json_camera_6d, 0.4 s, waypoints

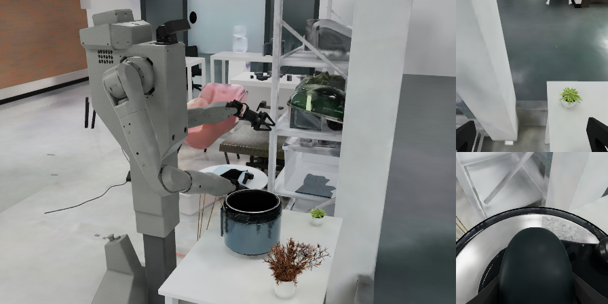R 123 231 2236, 61 34 71, 68 24 -70, 53. L 223 -131 2242, 87 47 -13, -32 35 -88, 89. Camera 1080, 0 -94 -34
{"right": {"position": [0.123, 0.231, 2.236], "rotation": [0.409, -0.909, 0.079, 0.676, 0.244, -0.695], "gripper": 0.053}, "left": {"position": [0.223, -0.131, 2.242], "rotation": [0.366, -0.813, -0.452, -0.319, 0.347, -0.882], "gripper": 0.089}}

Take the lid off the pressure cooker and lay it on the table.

{"right": {"position": [0.121, 0.234, 2.238], "rotation": [0.418, -0.906, 0.073, 0.670, 0.252, -0.698], "gripper": 0.076}, "left": {"position": [0.223, -0.130, 2.241], "rotation": [0.370, -0.811, -0.453, -0.321, 0.346, -0.882], "gripper": 0.089}}
